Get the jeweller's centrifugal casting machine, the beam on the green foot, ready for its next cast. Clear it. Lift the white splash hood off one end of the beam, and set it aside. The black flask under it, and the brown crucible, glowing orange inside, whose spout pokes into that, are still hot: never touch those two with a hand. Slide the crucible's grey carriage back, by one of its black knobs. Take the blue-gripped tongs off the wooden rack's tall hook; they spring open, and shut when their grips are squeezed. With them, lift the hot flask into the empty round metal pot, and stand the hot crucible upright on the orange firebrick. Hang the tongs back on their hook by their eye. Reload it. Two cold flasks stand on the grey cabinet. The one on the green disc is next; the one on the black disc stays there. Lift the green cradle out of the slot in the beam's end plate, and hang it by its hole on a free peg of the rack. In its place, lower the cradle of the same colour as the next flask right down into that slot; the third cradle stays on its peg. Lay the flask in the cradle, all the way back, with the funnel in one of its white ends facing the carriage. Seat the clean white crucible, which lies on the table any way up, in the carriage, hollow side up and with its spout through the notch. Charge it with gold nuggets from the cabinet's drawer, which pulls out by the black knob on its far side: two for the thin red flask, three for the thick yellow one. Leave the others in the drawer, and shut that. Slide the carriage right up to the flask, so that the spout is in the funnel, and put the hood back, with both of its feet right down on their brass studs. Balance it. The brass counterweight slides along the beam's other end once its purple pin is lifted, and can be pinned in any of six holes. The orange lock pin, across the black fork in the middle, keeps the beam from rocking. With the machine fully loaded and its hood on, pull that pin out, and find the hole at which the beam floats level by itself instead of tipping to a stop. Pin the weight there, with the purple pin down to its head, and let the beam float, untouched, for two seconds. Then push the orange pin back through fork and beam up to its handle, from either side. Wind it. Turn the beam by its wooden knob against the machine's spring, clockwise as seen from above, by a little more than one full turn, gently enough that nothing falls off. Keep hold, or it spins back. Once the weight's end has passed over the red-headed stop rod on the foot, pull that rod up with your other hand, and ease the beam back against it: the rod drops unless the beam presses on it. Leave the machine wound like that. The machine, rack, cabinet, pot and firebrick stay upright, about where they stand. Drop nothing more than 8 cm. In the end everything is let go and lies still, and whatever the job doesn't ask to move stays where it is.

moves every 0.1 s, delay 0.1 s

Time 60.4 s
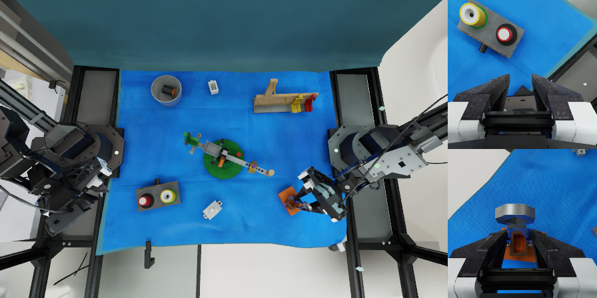C577 R558666243446575462443500582028 L423643248523594476425501434028

R500502503
R500501502
R500501502
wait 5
R500500501501500500514
R500500501501500500509
hold
R500498498
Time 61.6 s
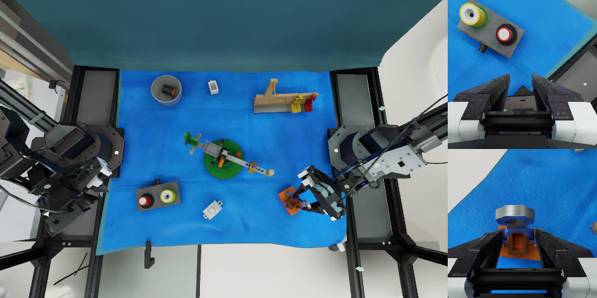C577 R558666243446576463443500582039 L423643248523594476425501434028

R500498498
R500498498
R499482502500501501500
R498465506500504500500
R493467514499512502493
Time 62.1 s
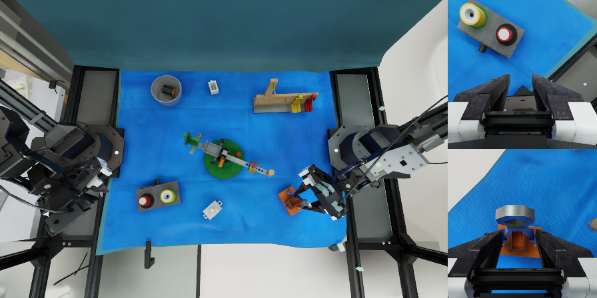C577 R559664244446576464444500583039 L423643248523594476425501434028

R492480522500518502493
R491490527501520503492
R490494529502520503494
R491495529503519503492
R493499531504519502493
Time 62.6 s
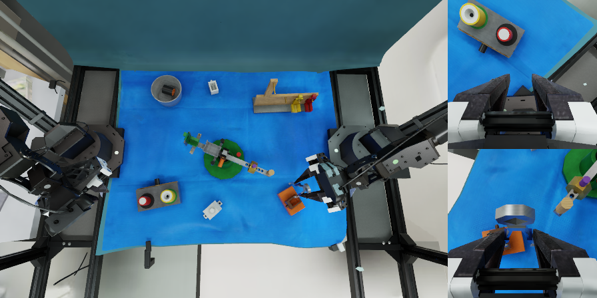C577 R555657254437575480471501596032 L423643248523594476425501434028

R493499531503520502491
R493499532503521502493
R493499533503522502491
R493500533504521502493
R493501534504521501491
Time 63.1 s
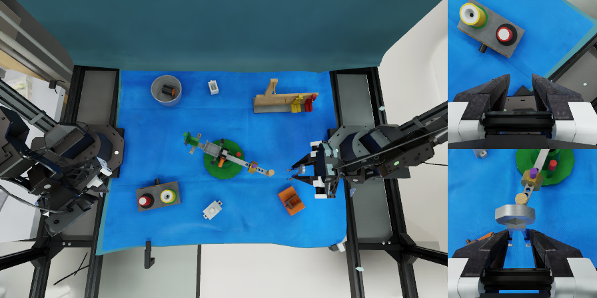C577 R552657269433574506507499600023 L423643248523594476425501434028

R492500533503522501493
R492500533502522502491
R490498531503522502492
R490498531503522502492
R491499531503522502492
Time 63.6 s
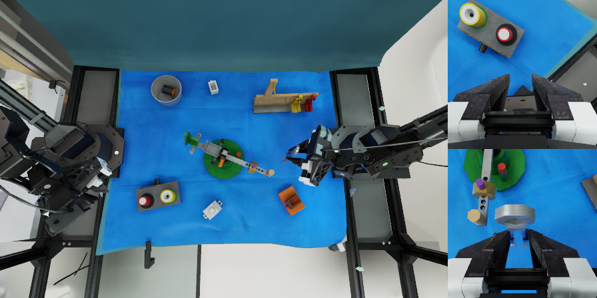C577 R550659281438574527537497593020 L423643248523594476425501434028

R491499532502522502490
R491500531502522502490
R491501532503522502490
R491502532503522502490
R491503532503522502490
